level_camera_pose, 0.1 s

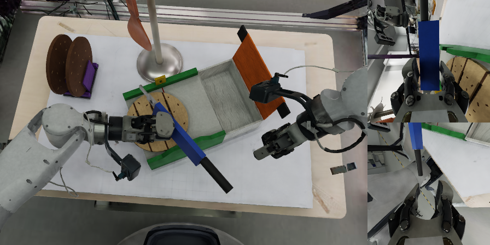R 167 657 147, -57 79 -24, 63 61 48, 40. L -34 728 213, 98 20 1, -20 97 -17, 53. Camera 906, 0 95 31, 100 0 0
R542664287443579476563561548040 L492682303598520501480597483053

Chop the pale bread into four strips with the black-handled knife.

R535668286443575466560566546040 L492682305598519500481597485011
